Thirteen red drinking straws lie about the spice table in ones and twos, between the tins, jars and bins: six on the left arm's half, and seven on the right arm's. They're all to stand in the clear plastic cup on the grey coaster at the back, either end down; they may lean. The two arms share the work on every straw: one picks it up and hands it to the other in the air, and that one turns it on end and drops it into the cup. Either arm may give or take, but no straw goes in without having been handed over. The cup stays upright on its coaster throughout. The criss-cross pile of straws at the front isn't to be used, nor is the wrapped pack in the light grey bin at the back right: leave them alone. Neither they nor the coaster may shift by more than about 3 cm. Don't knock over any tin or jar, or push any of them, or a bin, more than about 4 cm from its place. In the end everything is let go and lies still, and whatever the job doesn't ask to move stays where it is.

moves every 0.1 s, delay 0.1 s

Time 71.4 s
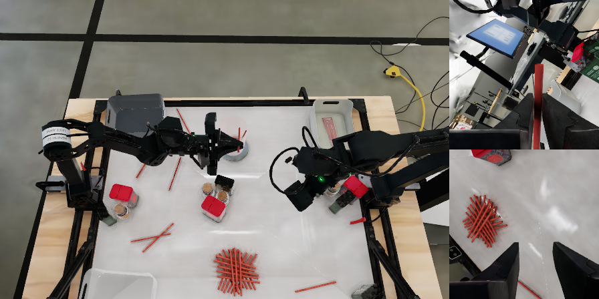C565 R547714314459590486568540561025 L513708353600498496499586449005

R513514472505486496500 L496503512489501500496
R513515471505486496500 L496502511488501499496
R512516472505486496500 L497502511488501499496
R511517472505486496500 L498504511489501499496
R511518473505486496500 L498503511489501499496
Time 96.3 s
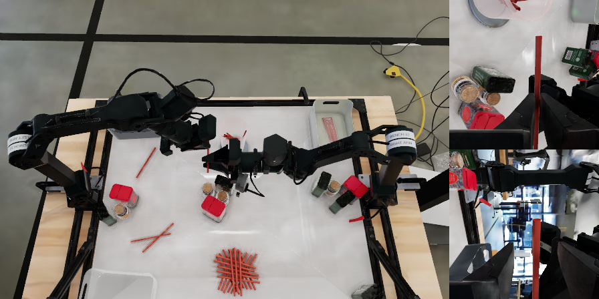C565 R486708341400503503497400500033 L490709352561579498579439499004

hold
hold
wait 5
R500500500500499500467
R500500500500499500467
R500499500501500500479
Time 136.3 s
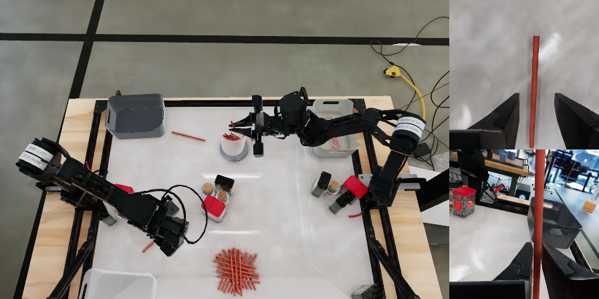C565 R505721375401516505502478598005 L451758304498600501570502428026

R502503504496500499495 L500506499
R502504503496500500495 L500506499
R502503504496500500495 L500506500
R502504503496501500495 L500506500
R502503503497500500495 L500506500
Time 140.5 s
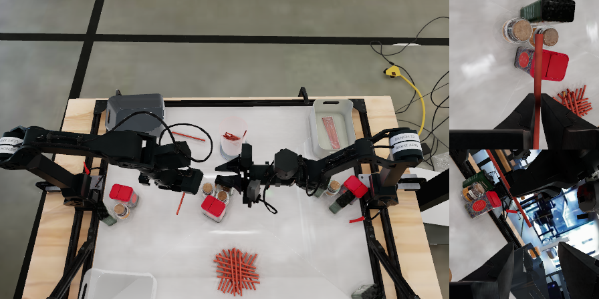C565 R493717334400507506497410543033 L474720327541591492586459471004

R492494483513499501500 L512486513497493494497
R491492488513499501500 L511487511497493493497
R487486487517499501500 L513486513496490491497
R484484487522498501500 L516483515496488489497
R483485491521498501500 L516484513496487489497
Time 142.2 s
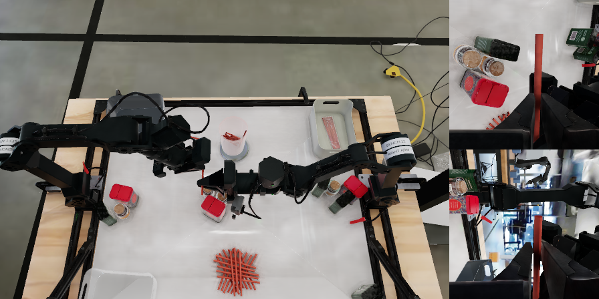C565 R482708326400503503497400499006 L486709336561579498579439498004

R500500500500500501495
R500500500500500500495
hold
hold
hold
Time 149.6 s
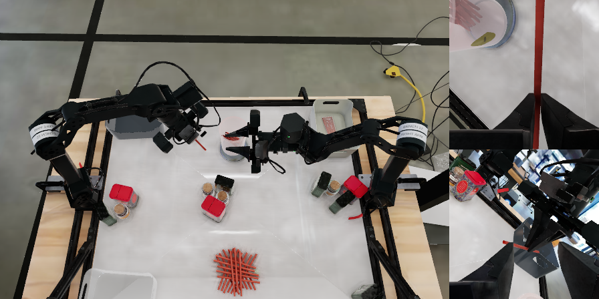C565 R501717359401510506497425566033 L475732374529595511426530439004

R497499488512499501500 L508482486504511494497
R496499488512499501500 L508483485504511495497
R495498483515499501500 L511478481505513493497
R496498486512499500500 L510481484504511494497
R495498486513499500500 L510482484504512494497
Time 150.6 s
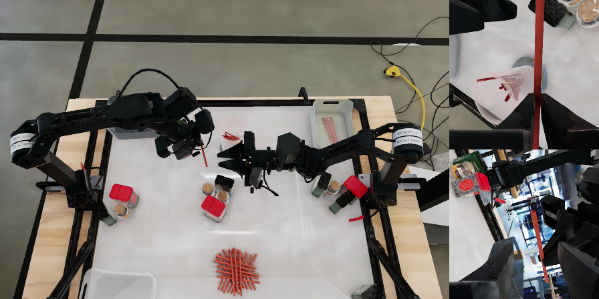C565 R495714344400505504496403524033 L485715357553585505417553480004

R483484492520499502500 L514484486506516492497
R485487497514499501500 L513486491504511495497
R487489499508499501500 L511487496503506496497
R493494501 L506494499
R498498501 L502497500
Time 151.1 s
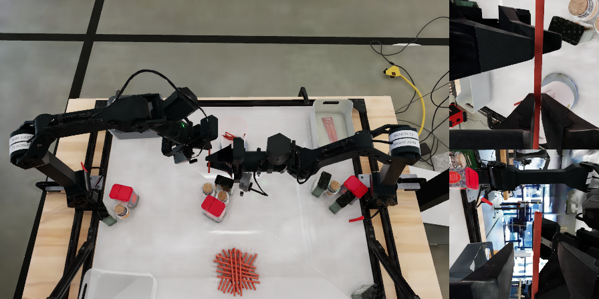C565 R488708341400503503497400500033 L491709352562579499421562500004

L500498500
hold
hold
hold
R500500500500500500466
R500500500500501500466
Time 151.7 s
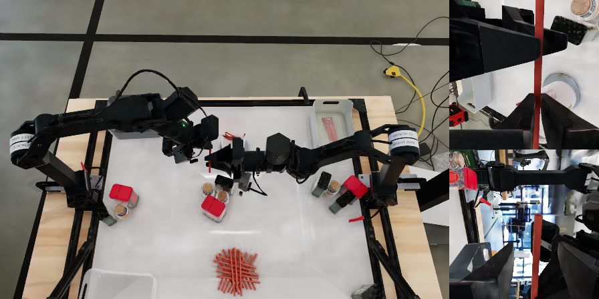C565 R487707341400502502498400500021 L491709352562579499421562501004

R500500499500500499479
R500500501500500500494
R500500501500500500495
R500499500500500500495
hold
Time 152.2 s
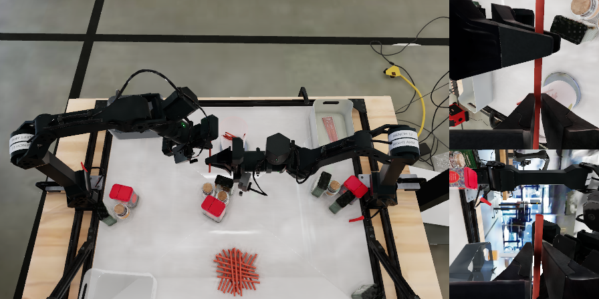C565 R487708341400503502497400500005 L491708352562578500422562501004

hold
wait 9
L498497500500500500531
L495493500500500500531
R502499501497500500495 L491494500500500500524
R505497503494501500495 L488497500500501500505
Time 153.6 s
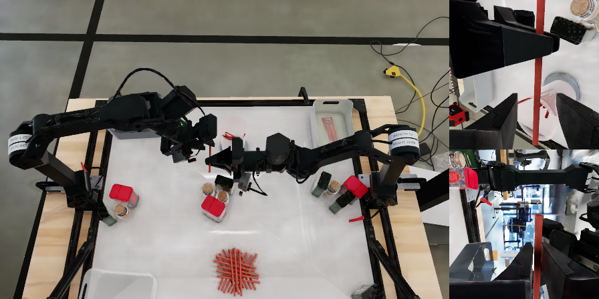C565 R488707341400503503497400501005 L490706352562578499422562501033

R510499510487502499495 L487500500
R513501514482502499495 L488499500
R514501518479502499495 L488499500
R513502517478501498495 L487499500
R511503519479501498495 L487500501
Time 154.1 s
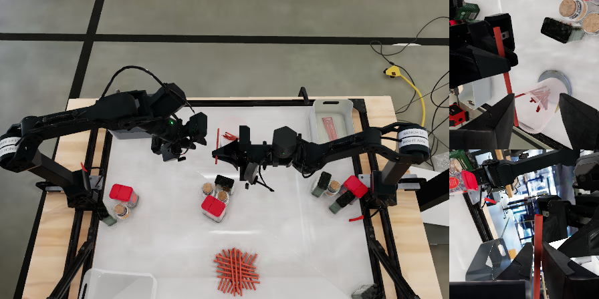C565 R493707347400505505497404526005 L484706352562578499422562501034

R510503519479501499495 L488499500
R509503520479502499495 L488499500
R509504520479502499495 L487500500
R508505519479502498495 L487499500
R508507519479501498495 L487500500
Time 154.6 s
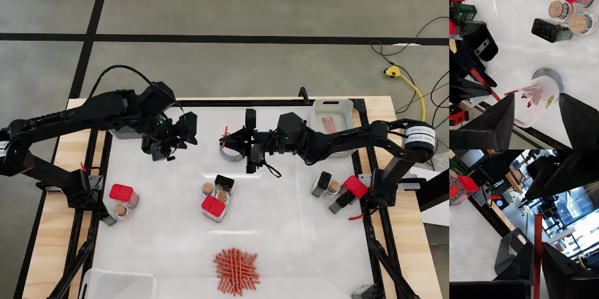C565 R498709357401509507497420560005 L478705352562578499422562501034

R507506519479502499495 L488499500
R507506519479502499495 L488499500
R507509520479502498495 L488500500
R506508519479501499495 L487500500
R506508519479501499495 L487501501
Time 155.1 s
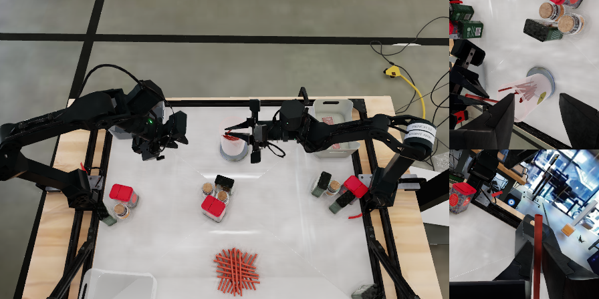C565 R502713368401513507499449586005 L471704352562578499422562501034

R506509518480502499495 L488501500
R504506511487501499495 L493501500
R503507508489501499495 L494501500
R503506508490500499495 L493502500
R504507509489501499495 L493502500
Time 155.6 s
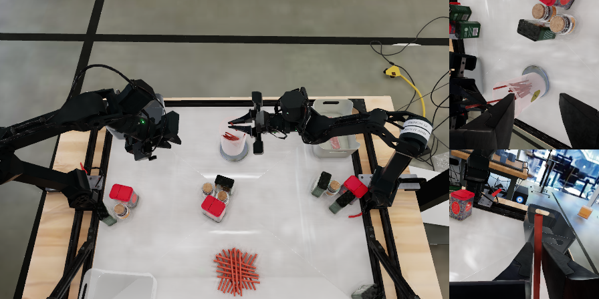C565 R504716373401516506501471596005 L468704352562578499422562501034

R503506507491501499495 L495502500
R502504504495500500495 L497500500
R502504502496500500495 L497500500
R502504502496500500495 L497501500
R502505503495501500495 L497501500
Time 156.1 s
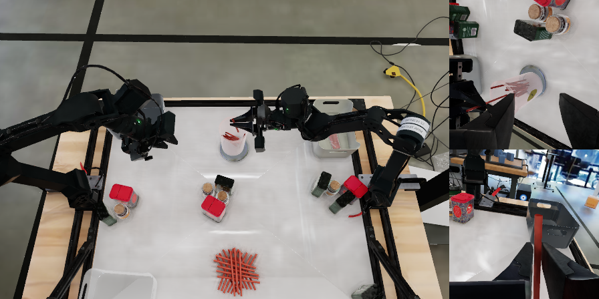C565 R505718376402517505502483599005 L465704352562578499422562501034

R502505502495501499495 L497501500
R502505502495500499495 L497501500
R502504502495500500495 L498501500
R501502501
hold
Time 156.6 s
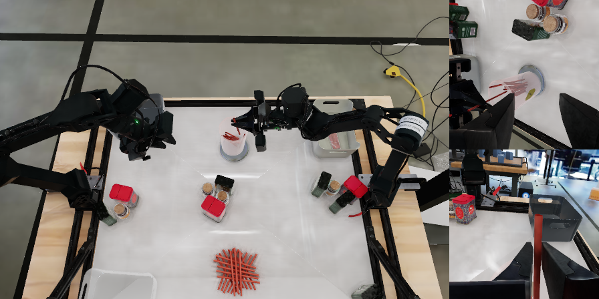C565 R506720377402517505503491600005 L464704352562578498422562501034

hold
hold
hold
R500500500500500500529
R500500500500500499529
R500500500500500500523
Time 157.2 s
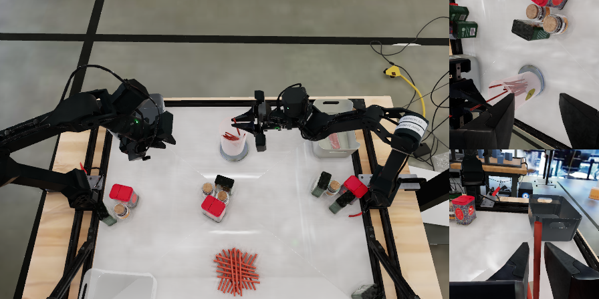C565 R506720377402518505503491600029 L464704352562578498422562501034

R500500500500500500505
hold
hold
hold
R506496498
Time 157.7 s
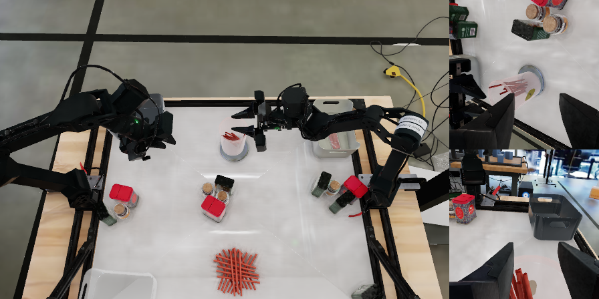C565 R506720377402518505503491600033 L464704352562578498422562501034

R513492497
R522485494
R529479492
R532477491
R533476490
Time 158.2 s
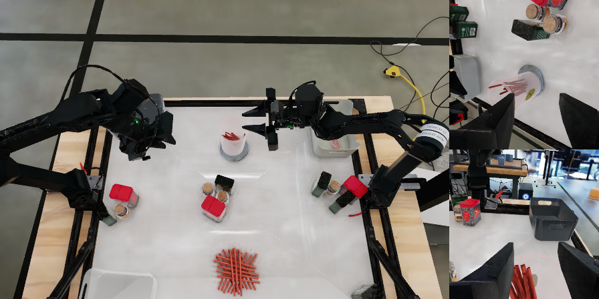C565 R517712374402518505503491600033 L464704352562578498422562501034

R530479491
R527480492
R520487494
R515491495
R508496498
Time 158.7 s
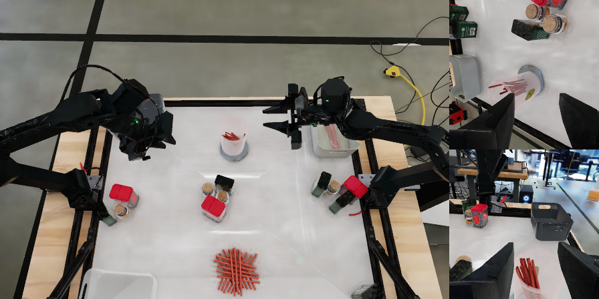C565 R529703370402517505503491600033 L464704352562578498422562501034

R503499499
hold
hold
hold
hold
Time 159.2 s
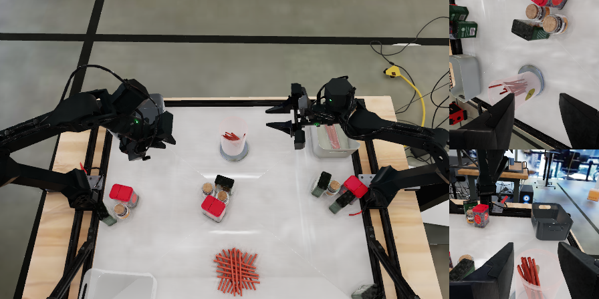C565 R530702370402517505503491600033 L464704352562578498422562501034

hold
hold
hold
hold
hold
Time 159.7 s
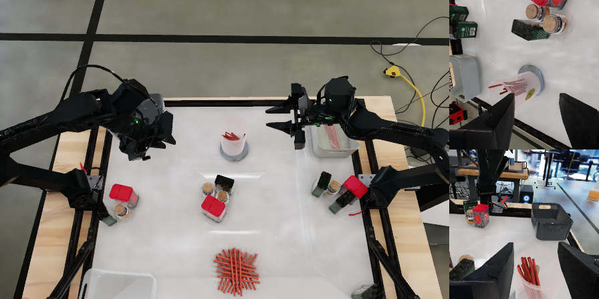C565 R530702370402517505503491600033 L464704352562578498422562501034

hold
hold
hold
hold
hold
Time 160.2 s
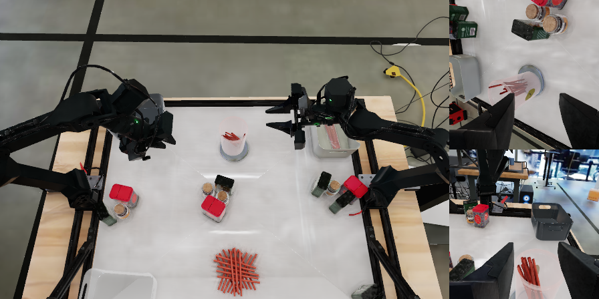C565 R530702370402517505503491600033 L464704352562578498422562501034

done
